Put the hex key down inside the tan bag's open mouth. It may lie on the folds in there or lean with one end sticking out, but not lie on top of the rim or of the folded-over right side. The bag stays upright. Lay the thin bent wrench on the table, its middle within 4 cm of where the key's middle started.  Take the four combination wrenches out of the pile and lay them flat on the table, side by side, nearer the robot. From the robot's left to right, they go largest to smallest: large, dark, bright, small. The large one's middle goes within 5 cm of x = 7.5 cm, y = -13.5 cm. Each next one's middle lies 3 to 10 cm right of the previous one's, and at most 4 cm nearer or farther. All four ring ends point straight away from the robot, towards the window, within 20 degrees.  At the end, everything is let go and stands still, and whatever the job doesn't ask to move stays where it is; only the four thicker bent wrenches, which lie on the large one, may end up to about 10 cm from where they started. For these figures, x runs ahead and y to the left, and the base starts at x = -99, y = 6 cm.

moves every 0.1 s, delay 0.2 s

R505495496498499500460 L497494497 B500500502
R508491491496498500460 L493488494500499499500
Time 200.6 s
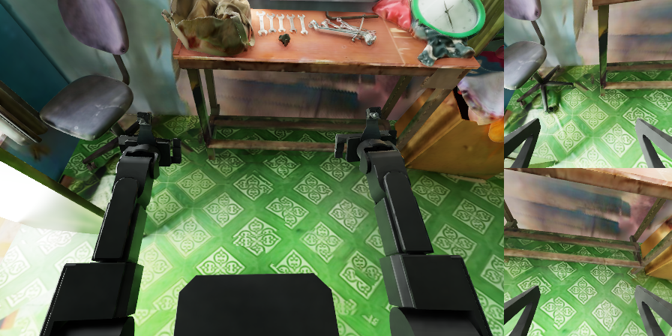C560 R577626352510552585599484498100e583605233 L435628349489552585599515504100e431605230

R518478486495497499460 L488477491500498499500
R525472481493496499472 L482473486500497498500
R533464475492495499488 L476465482501497498500
R535459472490493499500 L474460480500496499500
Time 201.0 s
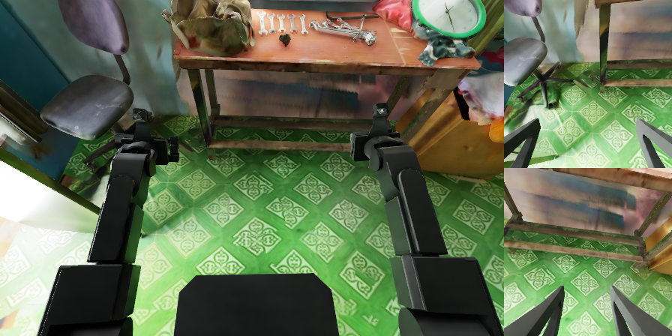C560 R582621347506560580599486504038e589603232 L433623346489555583599512506100e430605229

R541452469489493497500 L470451477500496499500
R544450467489493497500 L471446476501496497500
R543450467489493498500 L467443475501495498500
R544453465487493497500 L469444474501495498500
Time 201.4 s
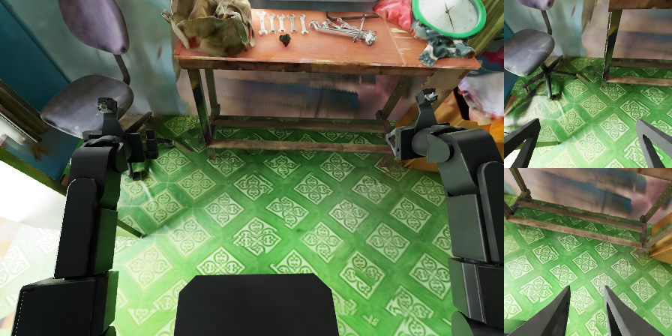C560 R595606335495575567598491517035e606594228 L423608337487560579599507510100e424603225

R542455468488493497500e559445487 L470447476502495499500
R541456469488493497500e559435485 L472450478501496499500
R539464469487493495500 L476456480501496499500
R534468475489495497500 L477457484502496500500
